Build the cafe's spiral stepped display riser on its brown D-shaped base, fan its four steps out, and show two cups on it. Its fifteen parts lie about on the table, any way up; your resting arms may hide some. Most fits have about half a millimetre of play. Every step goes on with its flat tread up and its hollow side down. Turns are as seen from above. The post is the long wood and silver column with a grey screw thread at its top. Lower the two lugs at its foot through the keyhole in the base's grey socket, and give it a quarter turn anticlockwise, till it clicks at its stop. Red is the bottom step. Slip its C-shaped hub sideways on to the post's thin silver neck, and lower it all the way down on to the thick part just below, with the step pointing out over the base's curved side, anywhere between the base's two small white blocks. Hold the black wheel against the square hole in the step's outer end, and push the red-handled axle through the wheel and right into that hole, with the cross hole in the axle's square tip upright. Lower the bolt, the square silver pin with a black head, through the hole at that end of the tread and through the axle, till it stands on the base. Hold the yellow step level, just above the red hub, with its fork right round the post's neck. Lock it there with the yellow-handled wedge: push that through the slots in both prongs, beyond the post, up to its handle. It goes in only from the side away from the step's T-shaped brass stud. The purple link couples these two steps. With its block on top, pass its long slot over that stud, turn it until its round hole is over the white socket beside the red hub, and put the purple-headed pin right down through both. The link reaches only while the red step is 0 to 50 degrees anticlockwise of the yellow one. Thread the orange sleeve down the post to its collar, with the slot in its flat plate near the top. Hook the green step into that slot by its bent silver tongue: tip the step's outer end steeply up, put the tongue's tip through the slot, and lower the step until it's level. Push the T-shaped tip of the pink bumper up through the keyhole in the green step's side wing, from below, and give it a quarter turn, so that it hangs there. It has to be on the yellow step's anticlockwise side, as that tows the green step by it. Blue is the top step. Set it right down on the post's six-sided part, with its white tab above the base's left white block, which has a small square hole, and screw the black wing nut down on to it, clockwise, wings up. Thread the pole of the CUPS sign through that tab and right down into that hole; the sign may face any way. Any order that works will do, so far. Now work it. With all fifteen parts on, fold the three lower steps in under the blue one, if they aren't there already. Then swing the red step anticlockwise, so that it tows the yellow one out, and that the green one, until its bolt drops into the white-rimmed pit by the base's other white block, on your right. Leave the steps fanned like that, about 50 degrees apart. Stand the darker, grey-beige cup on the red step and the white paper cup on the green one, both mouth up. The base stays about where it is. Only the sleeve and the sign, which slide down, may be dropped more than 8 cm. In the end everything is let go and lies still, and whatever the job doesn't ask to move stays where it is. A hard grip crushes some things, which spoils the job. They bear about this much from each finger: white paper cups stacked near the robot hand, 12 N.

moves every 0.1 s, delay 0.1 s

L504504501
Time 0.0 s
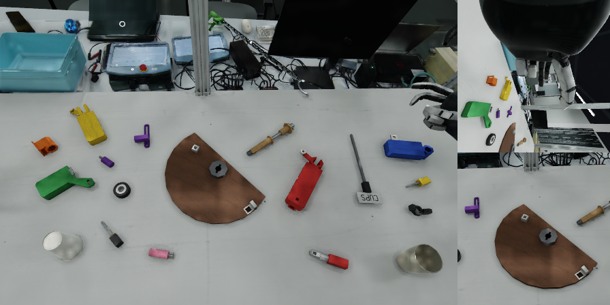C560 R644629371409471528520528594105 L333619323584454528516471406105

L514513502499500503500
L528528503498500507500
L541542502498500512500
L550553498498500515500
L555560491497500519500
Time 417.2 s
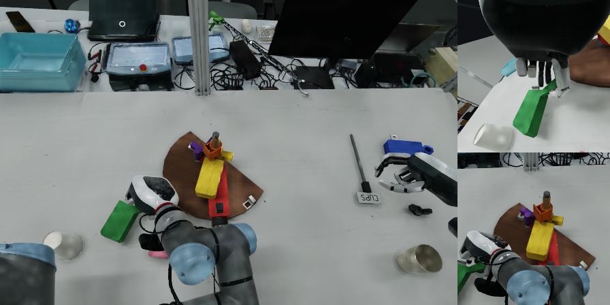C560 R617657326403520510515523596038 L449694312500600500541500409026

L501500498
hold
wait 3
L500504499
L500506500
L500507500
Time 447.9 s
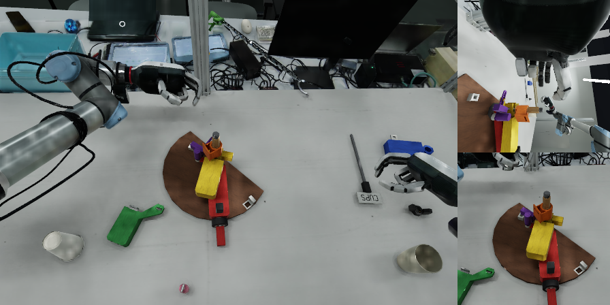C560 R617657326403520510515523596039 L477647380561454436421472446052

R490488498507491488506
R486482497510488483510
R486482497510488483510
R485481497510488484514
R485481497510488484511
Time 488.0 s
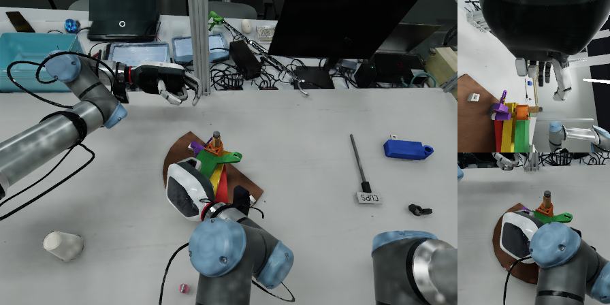C560 R487668326519588544410497543063 L477646380561454436421472446055

R503500499
R504500499500497500490
R503500500
hold
hold
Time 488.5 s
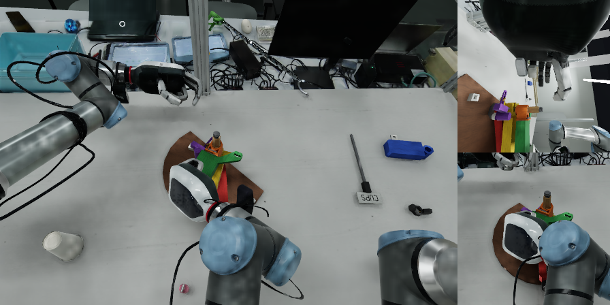C560 R488668325517588545409497540063 L477646380561454436421472446055

hold
hold
R500500500500500500514
R500500500500500500511
R500500500500500500510
hold
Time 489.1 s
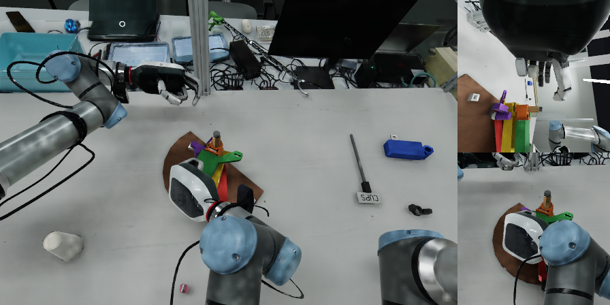C560 R488668325517588545409497540064 L477646380561454436421472446055

hold
hold
R500500500500500500514
R500499499500500500514
R500486499500500500510
R500472499500500500505
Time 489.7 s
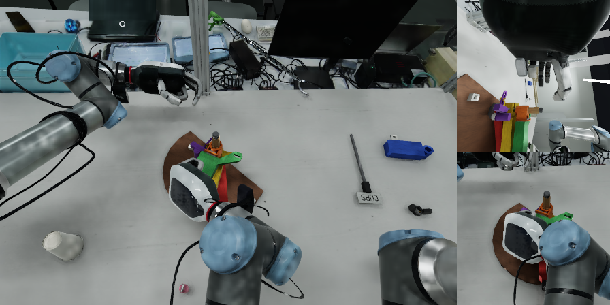C560 R489668325517588545409497540071 L477646380561454436421472446055

R499461500500500500505
R498460500500500500505
R498460500
R498460499
R498460500
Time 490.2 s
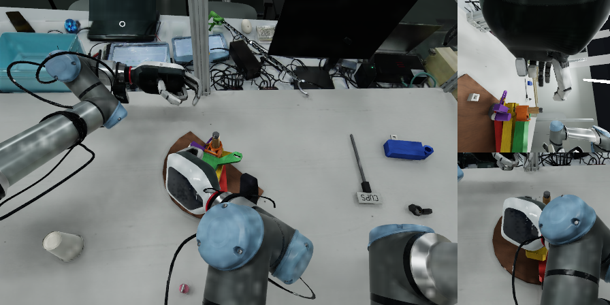C560 R489652325518587545409498541072 L477646380561454436421472446055

R498461500
R498474500
R498488499
R499499499
hold
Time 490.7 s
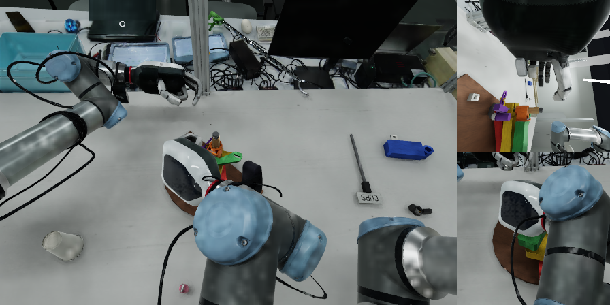C560 R489641325518587545409498541072 L477646380561454436421472446055

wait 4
R498491492494499505490
R498482486488498509490
R499475481484497512481
R500475482484497511485
R499475482484498511487
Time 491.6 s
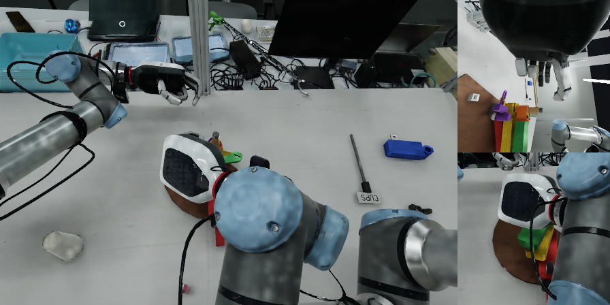C560 R488635320507594532408494539056 L477646380561454436421472446055

R499475483483498511492
R499475482483498511500
R500475482483497511500
R500484489490498507500
R501493496496500503500
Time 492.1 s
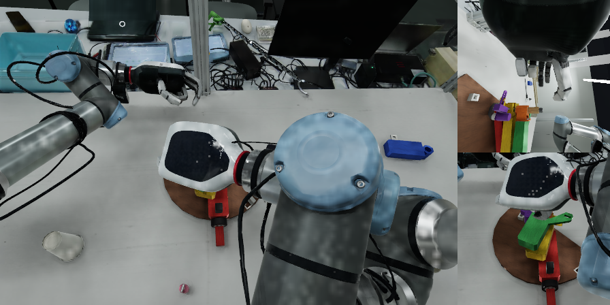C560 R487624312489599507408488538045 L477646380561454436421472446055

hold
hold
hold
R498502499499499500500
R492510496496499502500
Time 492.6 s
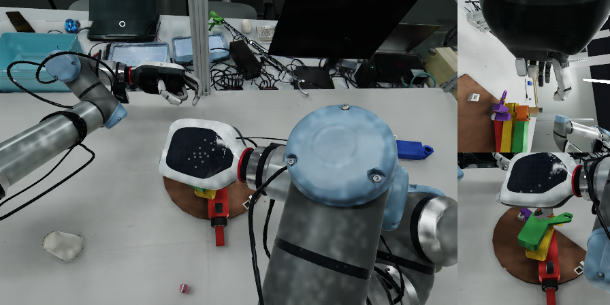C560 R487623311488599506408487538045 L477646380561454436421472446055

R485521492492498504500
R479534488488498505500
R474545482485497506500
R472554477482497507500
R473562473479496508500
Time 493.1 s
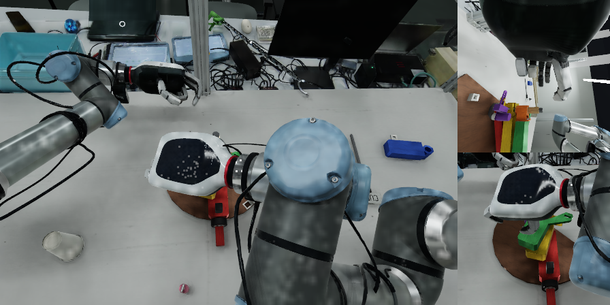C560 R478635306481598490408486537045 L477646380561454436421472446055

R477567469476495507500
R483570465475495507500
R491571462474495506500
R499571460474494505500
R508569460474494503500
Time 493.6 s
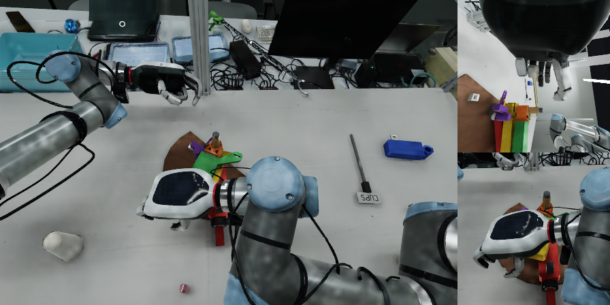C560 R469664291472584453407488535045 L477646380561454436421472446055

R516565460475494502500
R523560461477494501500
R527553464479494501500
R528545468482495500500
R527537474485496499500
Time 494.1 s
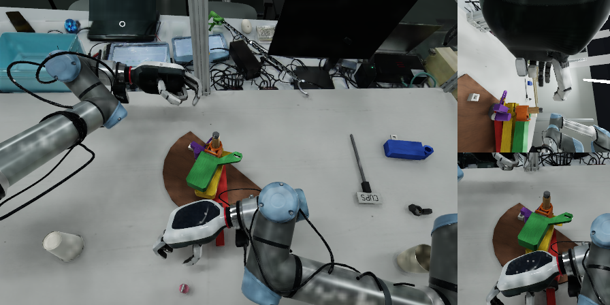C560 R477690274475560424404496528045 L477646380561454436421472446056

R522528481489497499500
R516518488493498499500
R508509494
R503504498
R501503500
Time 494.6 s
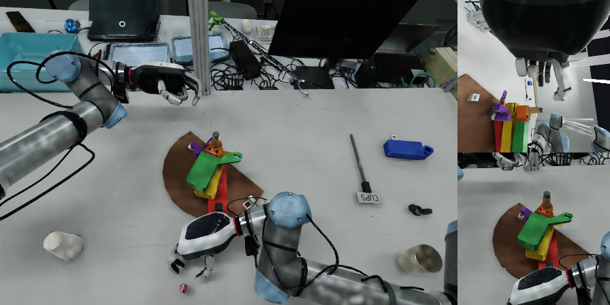C560 R484699267479550416403500525045 L477646380561454436421472446056

R501502500
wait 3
R501501499
R500502498
R500502498
R500502498
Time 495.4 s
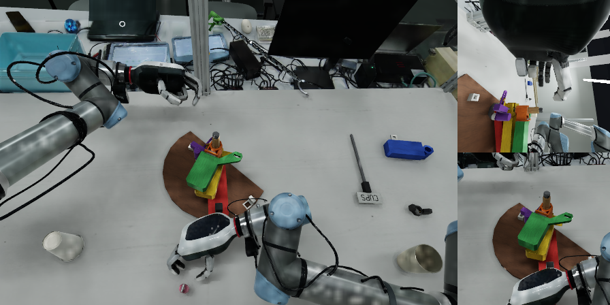C560 R484700267479550416403501525045 L477646380561454436421472446056

R500502498
R500502498
R500502498
R500502498
R500502498
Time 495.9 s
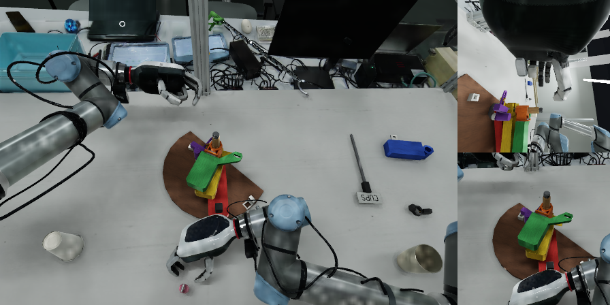C560 R484700266479550416403501525045 L477646380561454436421472446056

R500502498
R500502498
R500502498
R501502499
R501502499
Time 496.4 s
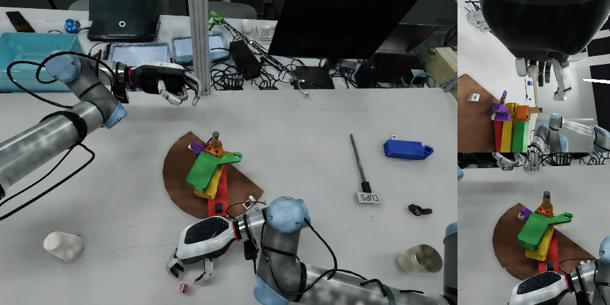C560 R483701265479550416403501525045 L477646380561454436421472446056

R501502498
R500502498
R500502498
R499502498
R499502498
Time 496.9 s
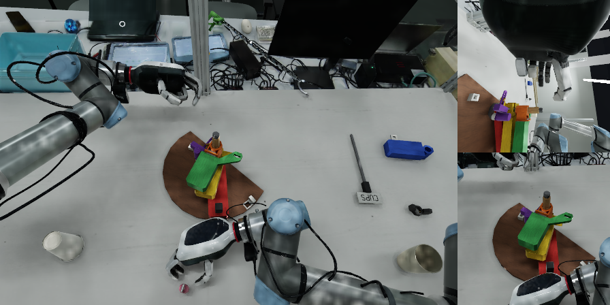C560 R483701264479550416403501525045 L477646380561454436421472446056

R500502498
R500502498
R500502498
R500502498
R500502498
